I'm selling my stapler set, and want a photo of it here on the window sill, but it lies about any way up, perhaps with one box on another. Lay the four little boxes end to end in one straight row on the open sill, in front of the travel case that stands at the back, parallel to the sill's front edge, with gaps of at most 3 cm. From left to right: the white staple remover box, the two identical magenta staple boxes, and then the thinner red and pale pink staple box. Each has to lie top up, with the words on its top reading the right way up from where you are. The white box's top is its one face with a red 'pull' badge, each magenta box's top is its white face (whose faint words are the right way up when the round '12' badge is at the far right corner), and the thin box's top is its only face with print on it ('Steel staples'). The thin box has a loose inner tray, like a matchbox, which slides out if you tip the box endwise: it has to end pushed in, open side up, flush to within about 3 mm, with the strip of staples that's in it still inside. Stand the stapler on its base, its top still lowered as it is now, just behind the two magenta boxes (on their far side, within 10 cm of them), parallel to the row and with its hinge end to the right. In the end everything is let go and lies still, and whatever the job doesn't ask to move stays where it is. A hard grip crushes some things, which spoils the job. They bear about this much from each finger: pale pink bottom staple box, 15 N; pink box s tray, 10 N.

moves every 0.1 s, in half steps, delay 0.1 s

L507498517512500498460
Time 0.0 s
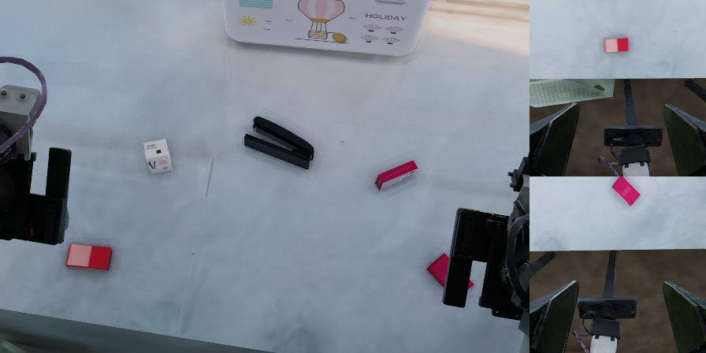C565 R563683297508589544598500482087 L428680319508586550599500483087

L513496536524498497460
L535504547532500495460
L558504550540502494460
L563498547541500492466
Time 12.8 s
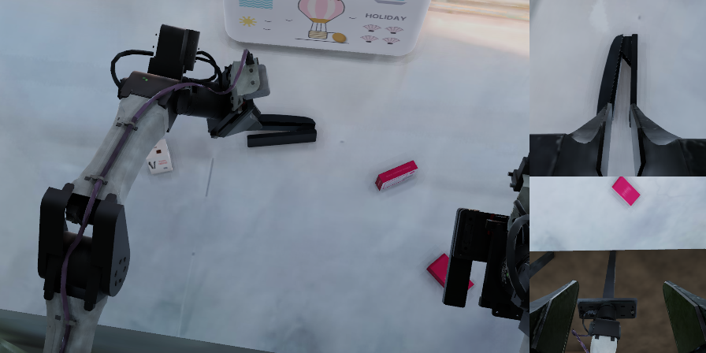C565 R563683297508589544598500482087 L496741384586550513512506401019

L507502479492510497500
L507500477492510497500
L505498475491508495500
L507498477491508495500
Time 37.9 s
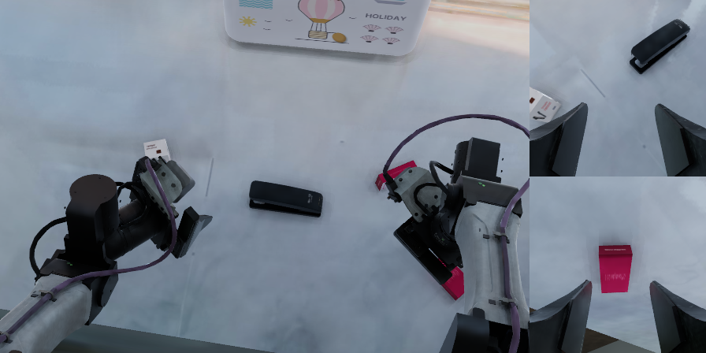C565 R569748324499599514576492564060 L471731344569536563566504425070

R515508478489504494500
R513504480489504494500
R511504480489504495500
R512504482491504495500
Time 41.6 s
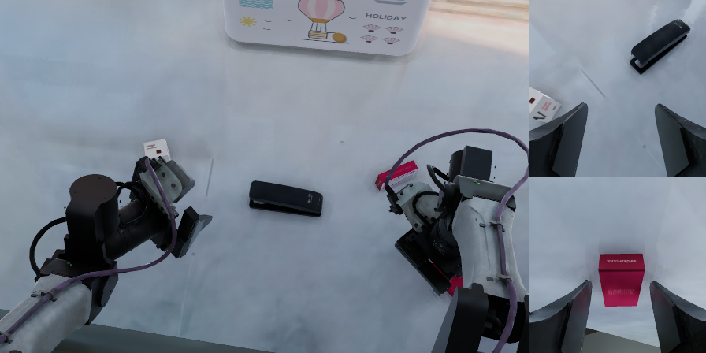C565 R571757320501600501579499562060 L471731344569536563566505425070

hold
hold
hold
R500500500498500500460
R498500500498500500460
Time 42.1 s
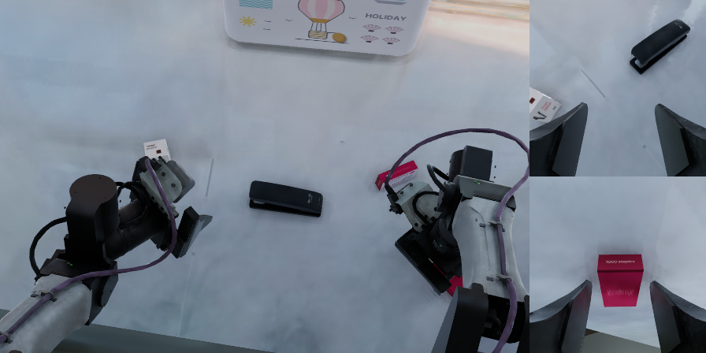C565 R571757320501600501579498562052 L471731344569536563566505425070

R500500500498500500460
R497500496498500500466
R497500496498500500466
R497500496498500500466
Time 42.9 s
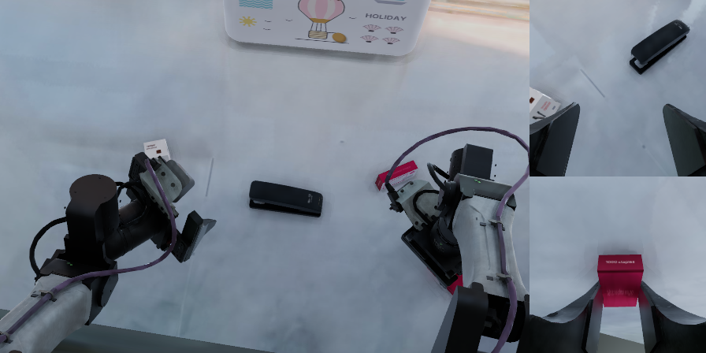C565 R571756321501600502579498562034 L471731344569535563566503425086

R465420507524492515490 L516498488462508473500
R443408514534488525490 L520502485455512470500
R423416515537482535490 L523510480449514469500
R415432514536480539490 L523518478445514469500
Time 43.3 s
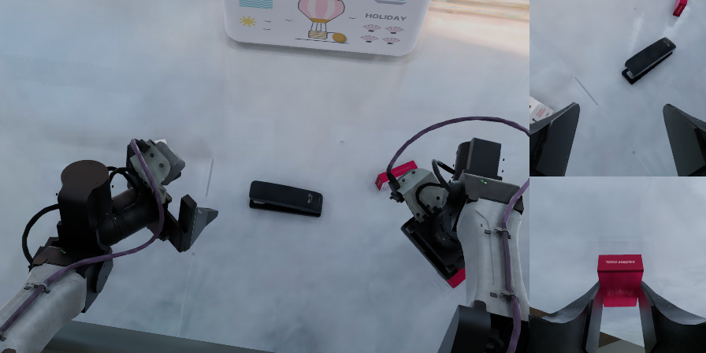C565 R568748324495599513578496562034 L472725346574532559565489425087

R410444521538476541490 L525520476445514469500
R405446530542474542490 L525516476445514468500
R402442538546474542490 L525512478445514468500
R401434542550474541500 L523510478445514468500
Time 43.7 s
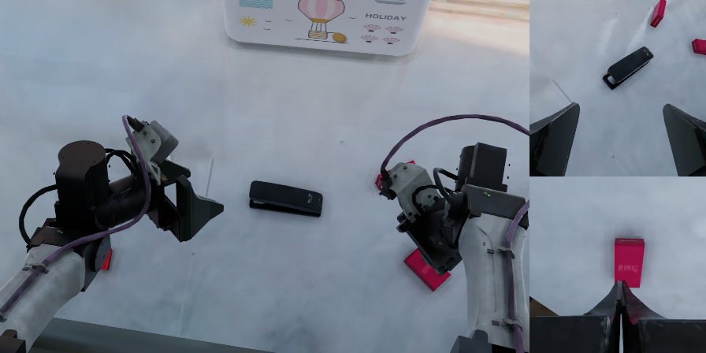C565 R557742325475594524574503567000 L475723346580531551559467426087

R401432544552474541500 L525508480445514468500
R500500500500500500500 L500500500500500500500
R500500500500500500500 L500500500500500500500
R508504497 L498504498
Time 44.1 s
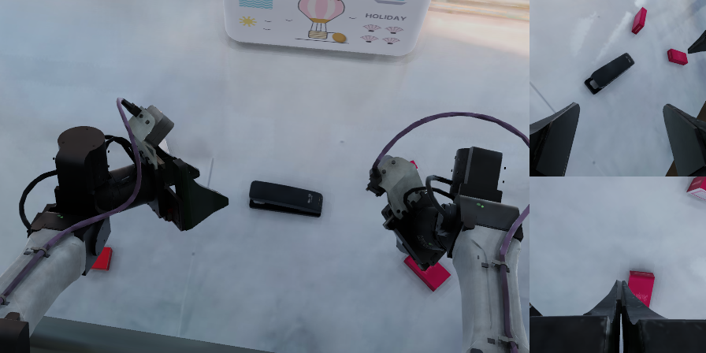C565 R549738328461586533570504571000 L477721347584528546554453430087

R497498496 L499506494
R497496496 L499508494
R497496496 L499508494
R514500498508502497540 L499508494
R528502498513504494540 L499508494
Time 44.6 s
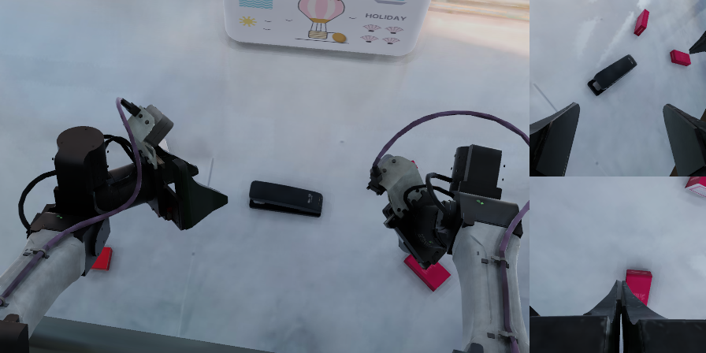C565 R549739329462587533570504571005 L477721347584528546554455429087

R545510490517508492540 L501508494
R551508489523510489524 L499508494
R550496495527508488519 L499508494
R545486506530506486508 L499508494
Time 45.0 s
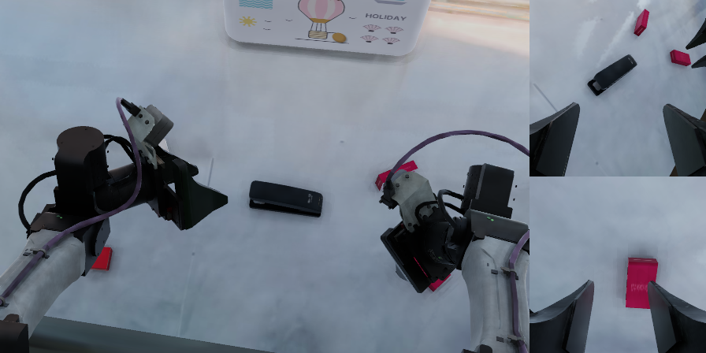C565 R554745324464587534574505567059 L477721347584528546554455429087

R540482510528504486500 L499508494
R532482510524502486500 L499506494
R524486511520500487500 L499504496
R520490509517498490500 L501504496
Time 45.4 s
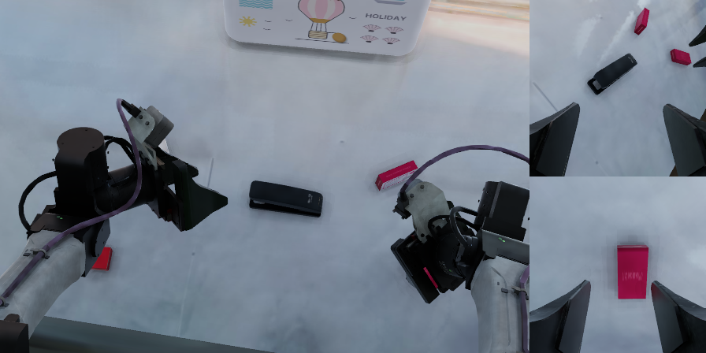C565 R559746323467586540577499564062 L477721347584528546554455429087

R519492505515498490500 L501502496
R519494503513500490500 L499502496
R516498502511500490500
R515494504511498490500
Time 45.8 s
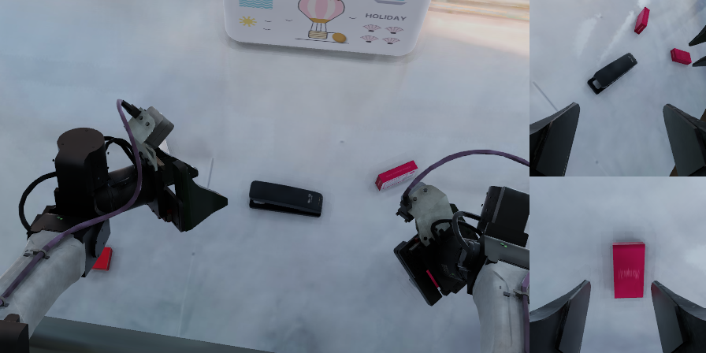C565 R560747322469585541578498563062 L477721347584529546554455429087

R513490506511498492500
R513488506511498492500
R511488506511498492500
R509488507511498492500
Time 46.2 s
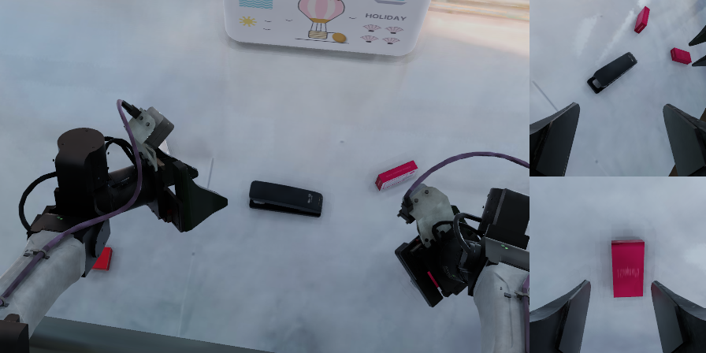C565 R561747322469585542578498563062 L477722346584529546554454430087

R509488507511498492500
R507488505509498493500
R507486507509498493500
R505488505505500495500
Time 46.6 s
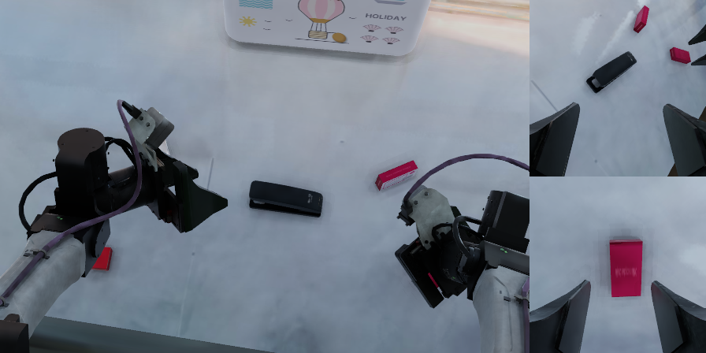C565 R561747322470585544577494563062 L477722346584529546554454430087

R502496502
hold
R500504498
hold
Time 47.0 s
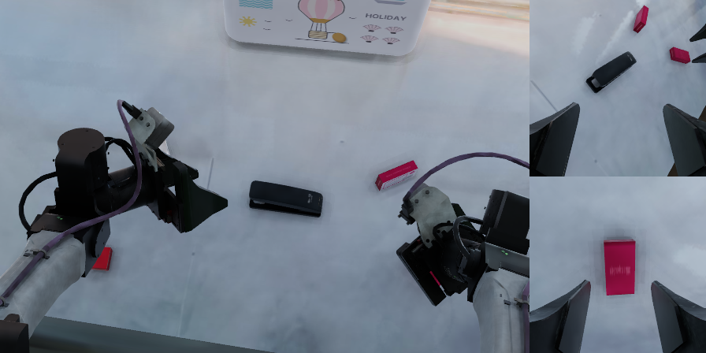C565 R562746323472584546577491563062 L477722346584529546554454430087

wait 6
R498512502496500503500
R499522504495500505500
R497532507491498505500
R495540509489498506500
R495538511491498505500
R496526517495498505500
R499516520496498503500
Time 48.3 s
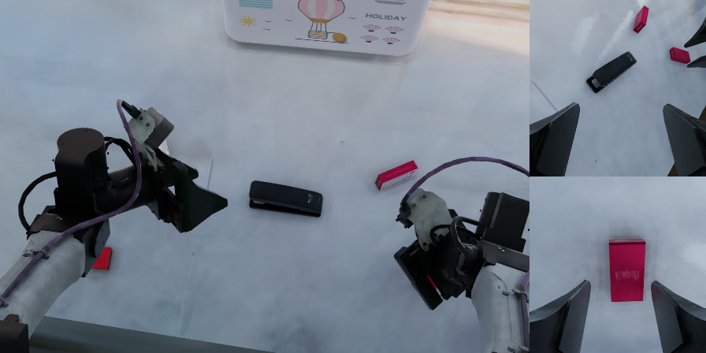C565 R562752322470586541577497563062 L477722346584529546554454430087

R499512522
R499514520498498502500
R497516519496498503500
R497518519
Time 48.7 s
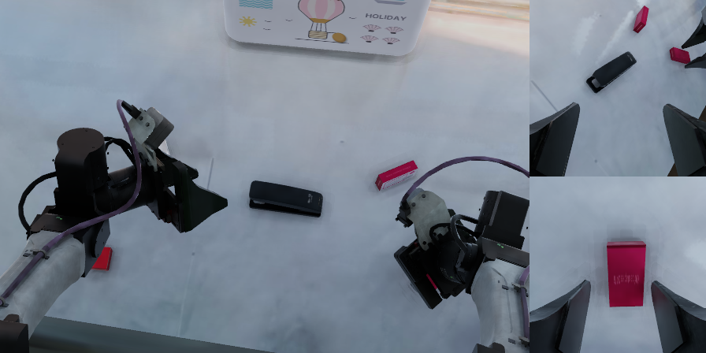C565 R562754322470587539577498563062 L477722346584529546554454430087

R497512519
R496508517
R497504519
R497504519
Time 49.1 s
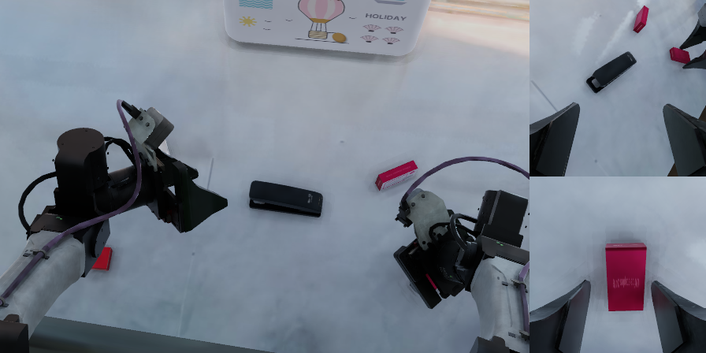C565 R562755322469587538577499563062 L477722346584529546554454430087

R496504517
R496504517
R496504513
R495502509
R497500505
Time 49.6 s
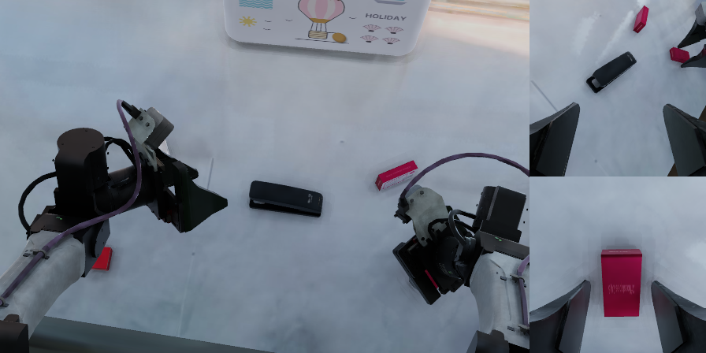C565 R562755324469587538577499564062 L477722346584529546554454430087

hold
hold
hold
R498500500498500502460
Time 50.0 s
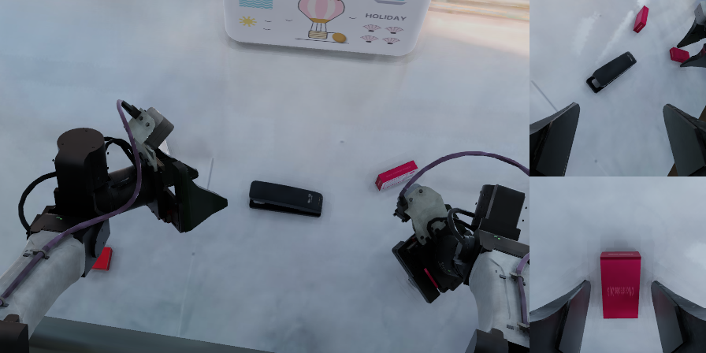C565 R562755325469587538577499564062 L477722346584529546554454430087

R498500500498500502460
R498500498498500502460
R497502494498500502466
R497502494498500502466
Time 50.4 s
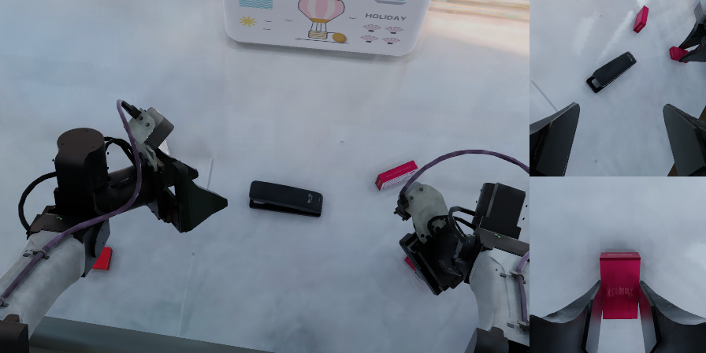C565 R562755325469587538577499564035 L477722346584529546554454430087

R497502494498500502466
R497494494500500502490 L502500500493498495500
R497486494502500502490 L504498497485496492500
R495470495506500501490 L506496497471494484500
R491452495510500503490 L508494497460492477500
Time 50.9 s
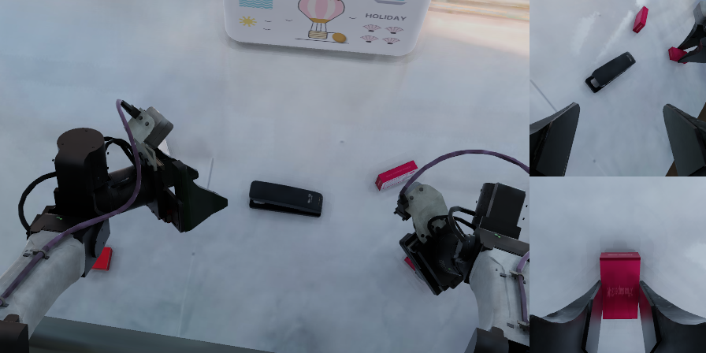C565 R562755325469587538577499564035 L477721346584529546554452431087

R474430502516504514490 L510492499454490472500
R457410508520508523490 L512492500449490471500
R458426504516508524490 L511496505460494477500
R447434510514508530490 L511496506458494478500
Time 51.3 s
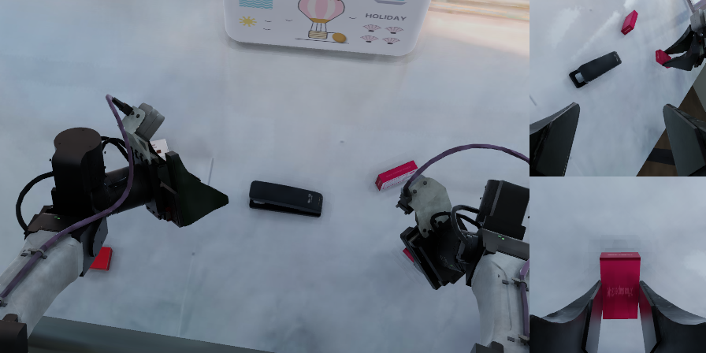C565 R560748328466583545578498563035 L478720344585528544550434444087

R438438515515508536490 L513502508454494476500
R426432519518510542490 L515506508448494473500
R423422527525510545490 L515506506444492474500
R422420531527512545490 L515504508444492474500
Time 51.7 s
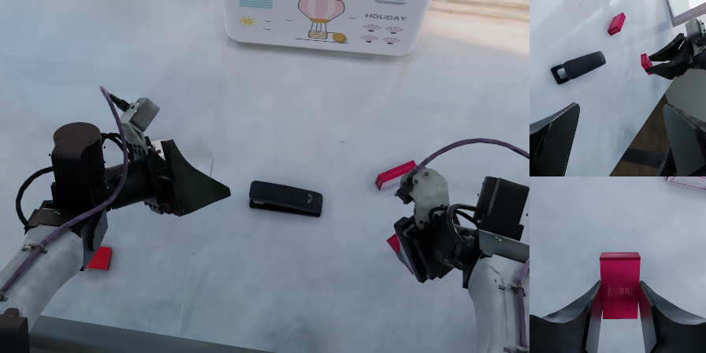C565 R553743329457576548579507560035 L479718344587526542545423456087

R423420537529512544490 L513500508444492474500
R423418537531512546490 L516500510441494472500
R425416539531512546490 L515504508439494472500
R427410541533510546490 L515504508440494474500
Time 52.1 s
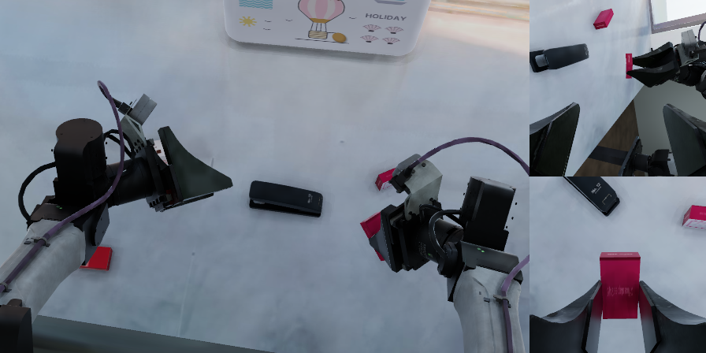C565 R541737332445562556580520556035 L481717344588526540536410477087

R427404543535510546490 L515502508440496474500
R427400539537510545490 L516500510442496476500
R426398537537512545490 L518502510440496476500
R428394537539512545490 L517506508438496477500
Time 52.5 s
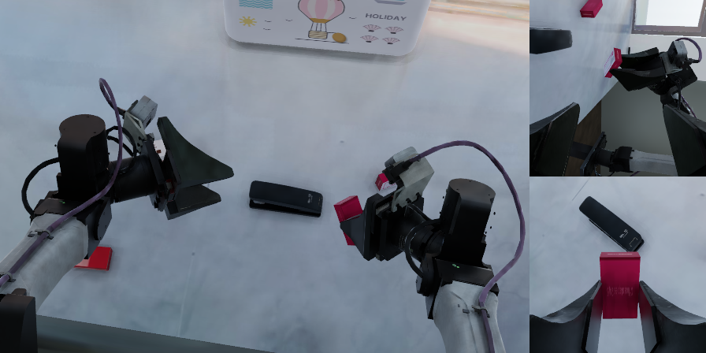C565 R529730337437543565578534553035 L482715344590524536525403504087

R430390536541512547490 L519506507438498477500
R434390534541512547490 L521506507438498477500
R440394531539514545490 L523506507438500479500
R464418527531514534490 L519506507453500484500
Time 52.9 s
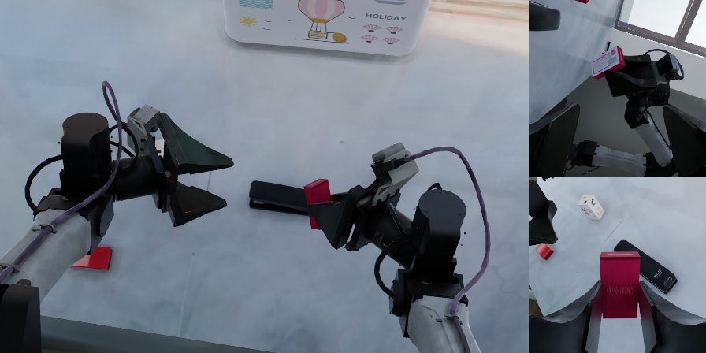C565 R516721340432521570571545555035 L484714344592524532514406530087

R471436524527516533490 L520506509458502486500
R477448522523516531490 L523510507460502488500
R474452518520516529490 L525512506458504488500
R486456514519514521490 L521516505466504491500
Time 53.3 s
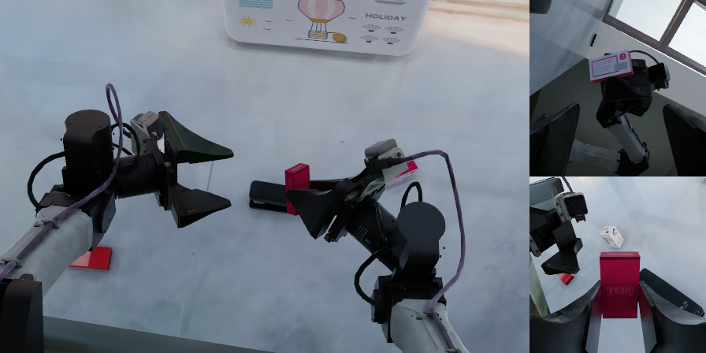C565 R509716343432506573565551557035 L485713344593523529508411546087

R492458513519514520490 L521516505471504492500
R495466511517514518490 L521518505471504492500
R493476509514512516490 L525520505473506494500
R491478505512512516490 L525520506473506494500
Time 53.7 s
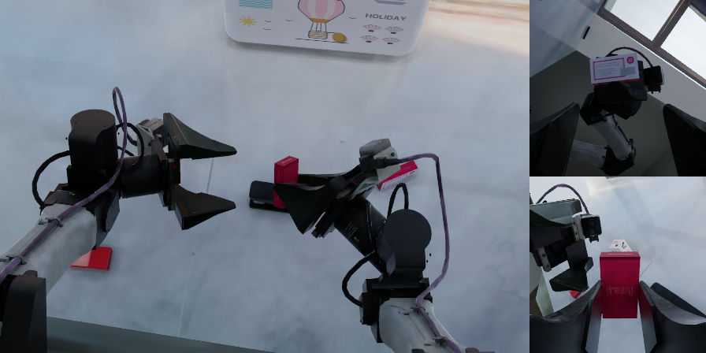C565 R505713344433498574561554558035 L486713344594523526505416555087

R497476505512512514490 L521518507477504495500
R499480504512512512490 L523520507479504495500
R503486504512510510490 L525522506479506497500
R505490503509510509490 L525522506483506496500
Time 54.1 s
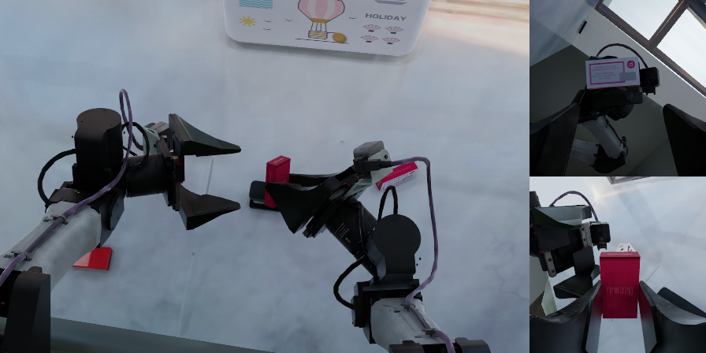C565 R503713345433494574559557558035 L488713344594522524503420560087

R506488501509510507490 L521520507488506498500
R508480501511510505490 L515520506488504498500
R508478501511510505490 L513520506490504497500
R510480501511510505490 L513520506490504499500
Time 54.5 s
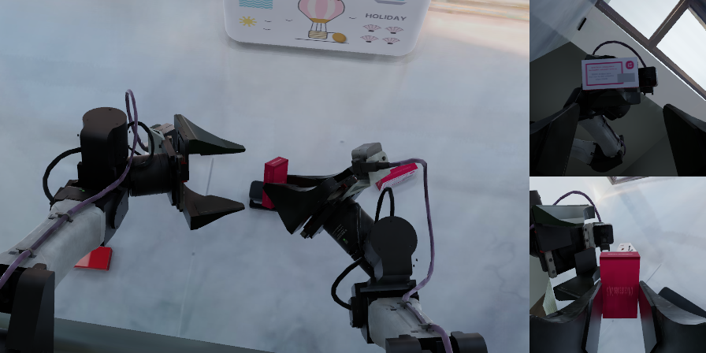C565 R502714345433494574558558557035 L489713344595522523503422562087

R510480501511510505490 L513520506492504499500
R508480503511508505490 L511516505492504499500
R507478503510506503490 L506510501
R504482501508504501490
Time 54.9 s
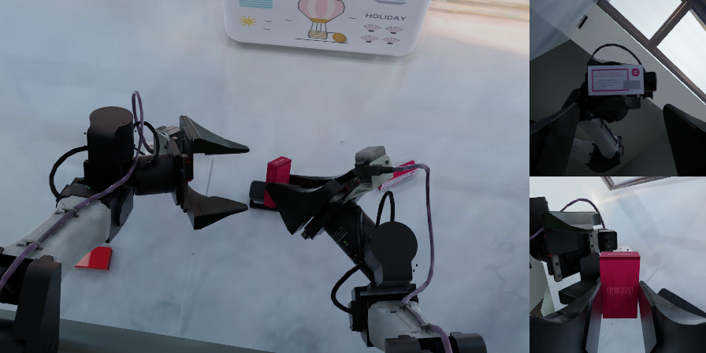C565 R503714345436491576559557557035 L490716345595523521504424565087

R502490500
R500494498
R498496498
R498496498
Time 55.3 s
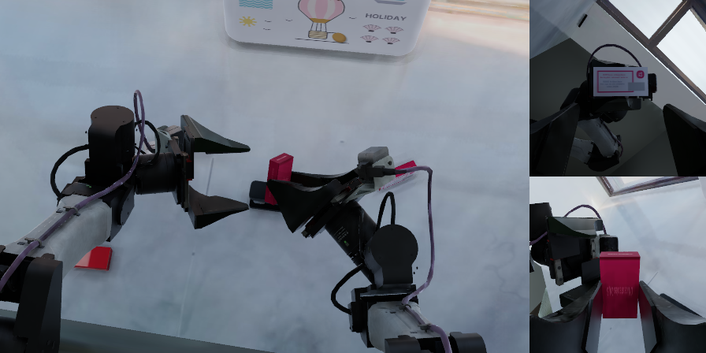C565 R503712345437489577560556557035 L491715345595522520504424565087

hold
hold
hold
hold
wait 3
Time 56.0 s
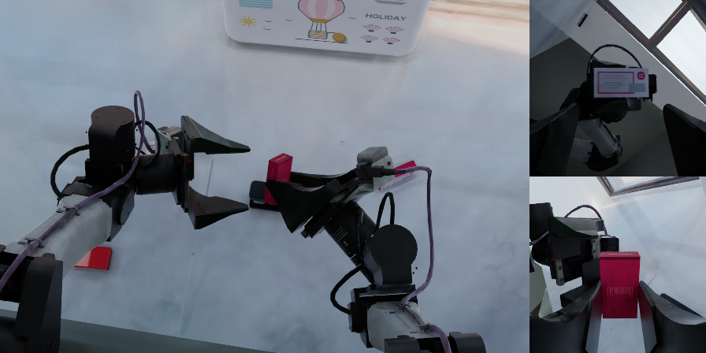C565 R503712345437489577560556557035 L491716345595523520504425566087

hold
L514496500504502501500
L528494498506504501500
L540498500506506501500
L539504505506506501500
L532508510504504501500
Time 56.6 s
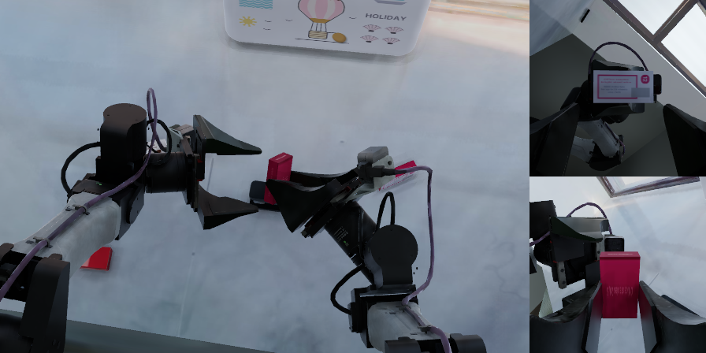C565 R503712345437489577560556557035 L495715344596522516507424564087

L524506513
L520504511504500501500
L518502510
L518504512506498501500
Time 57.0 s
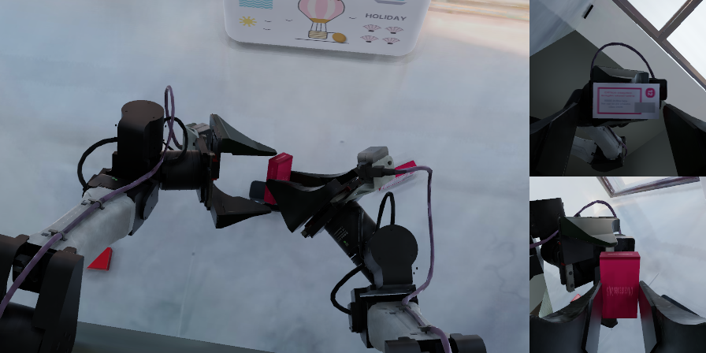C565 R503712345437489577560556557035 L500716344597522512509424564087

L516504512504498501500
L518504514506498501500
L512502512506498501500
L506502511506496501500
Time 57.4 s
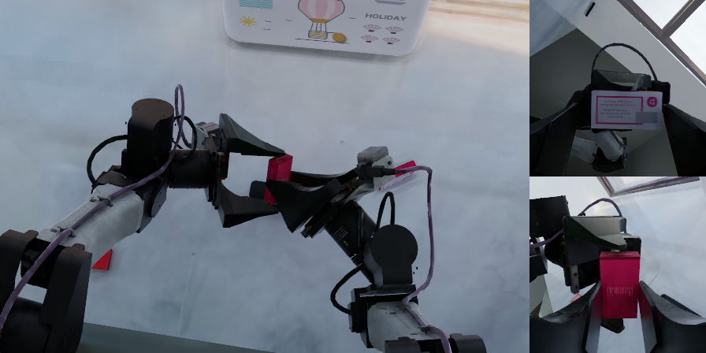C565 R503712345437489577560556557035 L503717344597522510511424564087

L502502512504496501500
L500502512504494501500
L500502512504494501500
L499502510504494501500
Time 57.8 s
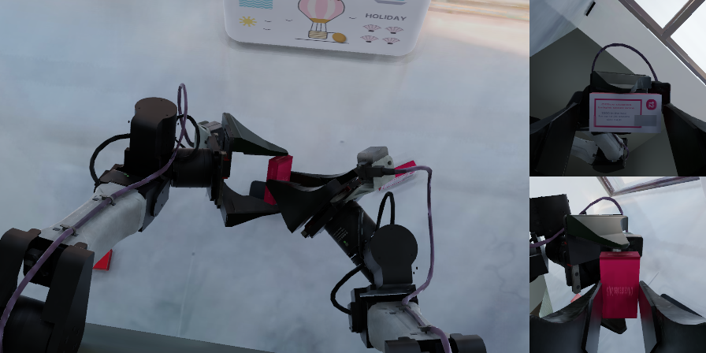C565 R503712345437489577560556557035 L503717344597522510511423563087

L499502510504494501500
L499502508504496501500
L499502506
L499502504
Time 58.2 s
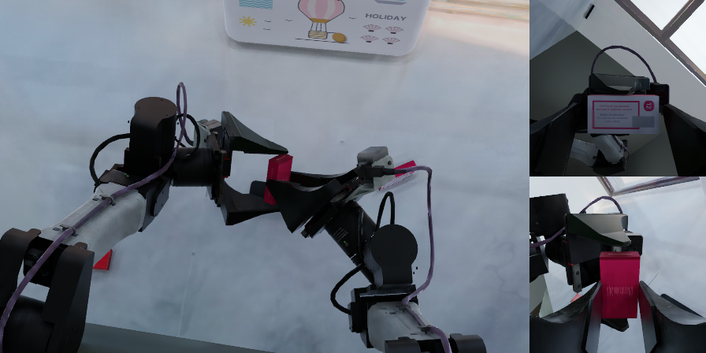C565 R503712345437489577560556557035 L503717345597522511510423563087

hold
hold
hold
hold
L498500500500500500460
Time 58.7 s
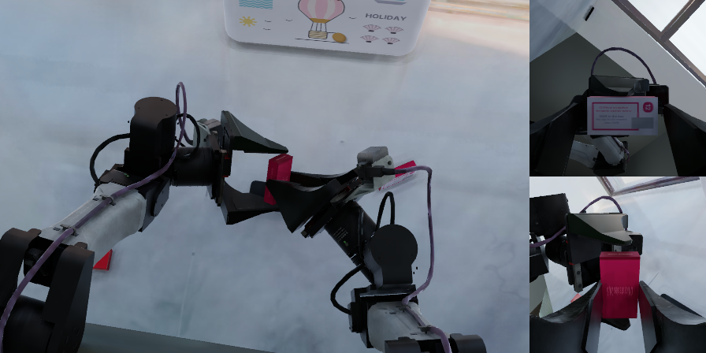C565 R503712345437489577560556557035 L503717345597522512510423562087

L500500500500500500460
L500498498500500500460
L500500498500500500460
L500500498500500500460
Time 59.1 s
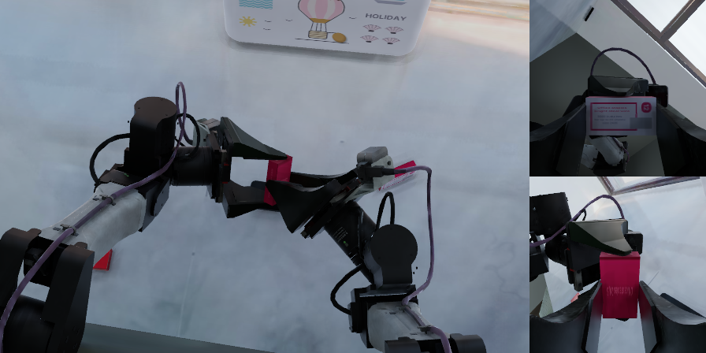C565 R503712345437490577560556557035 L503717346597522512510422562066

L500500498500500500460
R502498500500500500518
R502498500500500500518
R502498500500500500517
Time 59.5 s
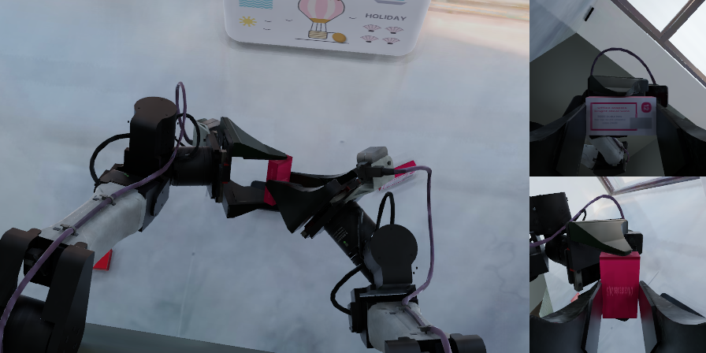C565 R503712345437490577560556557035 L503717346597522512510422562066

hold
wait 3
R505502493
R512504486498502500500
R524508468498504498500
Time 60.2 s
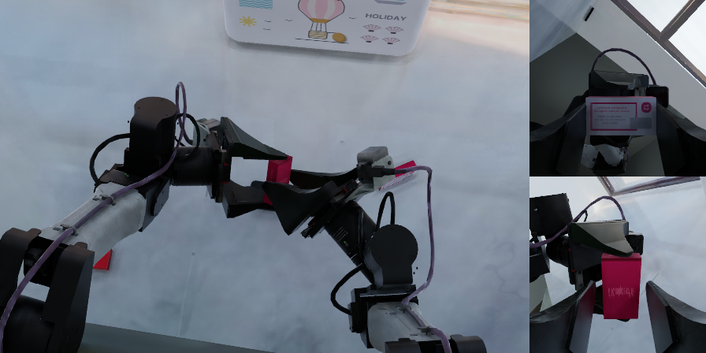C565 R503712345437489577560556557051 L503717346597522512510422562066

R536512454497504496500
R558522467506508485500
R573528486513510476500
R574536495516510471500
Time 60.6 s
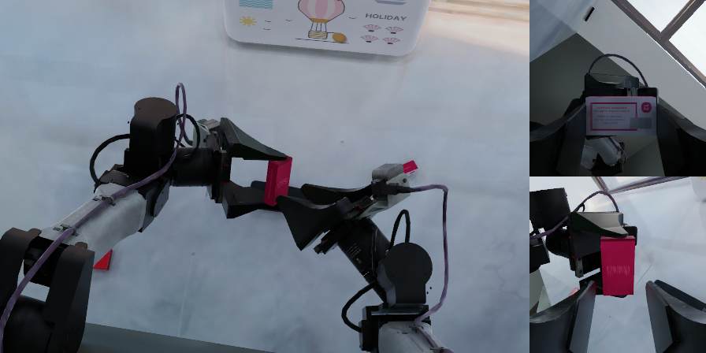C565 R508713340439491579563556554051 L503717345597522512510423563066

R575540503518510469500 L500504498503500506490
R572542510518510467500 L498512498506500511490
R573550518516510467500 L497516496506500515490
R548550513509506477500 L497510496504500512490
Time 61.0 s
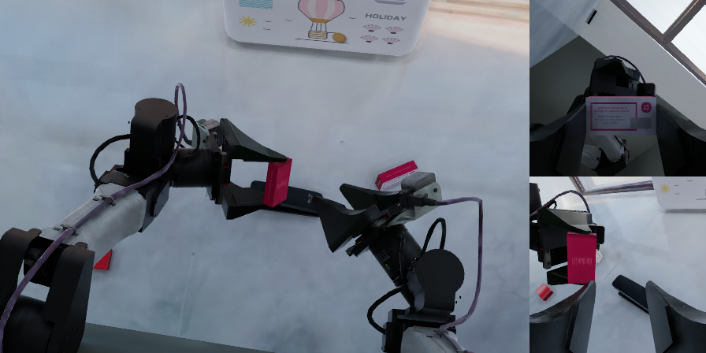C565 R521715341445493583574542552051 L503718345596524513511422561066

R549550517509506477536 L500504498510502517490
R556544522512506474536 L502500498517502522490
R571548530516510469521 L504498497522502527490
R556536526513508478500 L506488497519502520490
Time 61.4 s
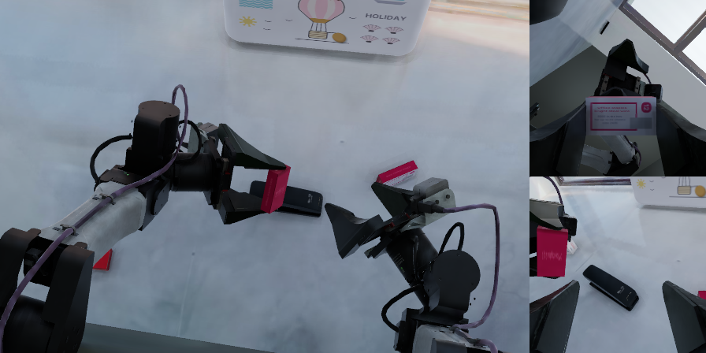C565 R530722342449496586581531549086 L502723345594531514517421559066

R552534527513508478500 L507478495519504518490
R555536531511508480500 L510466499522504515490
R570546536511510478500 L514456500527504516490
R556540526508508483500 L512452498524504511490
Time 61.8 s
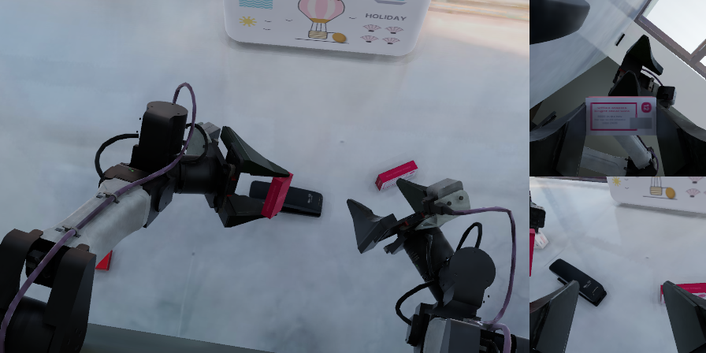C565 R541728347455498589588519544086 L503727345590541516527420554066

R554542527509508480500 L512458496524504515490
R553544533513508476500 L512468496527504518490
R556550536513508476500 L512472496527504520490
R545554532509508478500 L514476496532504528490
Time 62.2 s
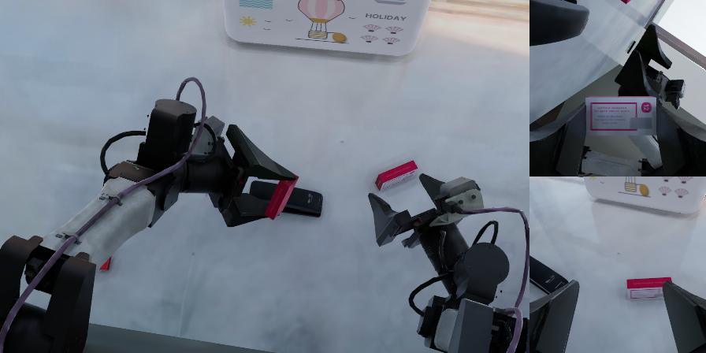C565 R550733351460499592591509540086 L504728344586547518535418546065

R530548528510506482500 L512480496537504533490
R515532520508504487500 L512486498542502540490
R512524512507502493500 L510488501544502542490
R509516509505502495500 L507492503545500544490
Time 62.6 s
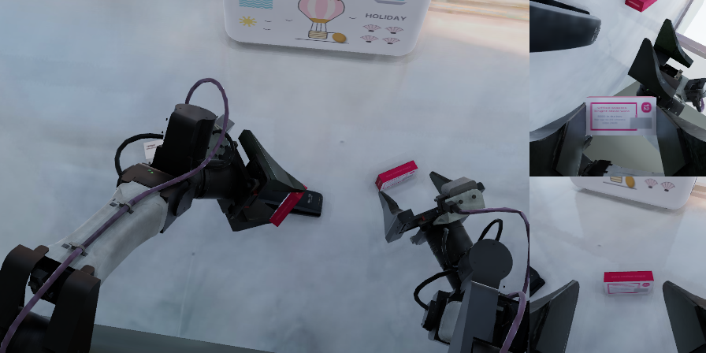C565 R554738354462499593593501538086 L507731342578558524550420533065

R509516509 L505492505545500544490
R505518507 L503492508545500544490
R505520507 L503492506545500544490
R505518503 L501492506542500542490
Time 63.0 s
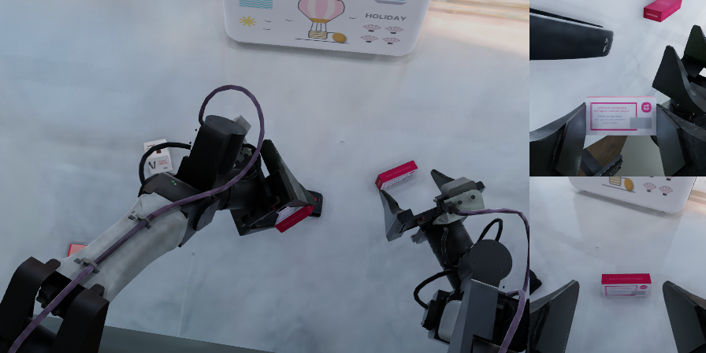C565 R554738355462498593593499538086 L509735341565568534567428517065

R505510503 L499492504542498542490
R504500501 L499494504542498542490
R502496502 L496498503542498542490
L495498505543496544490
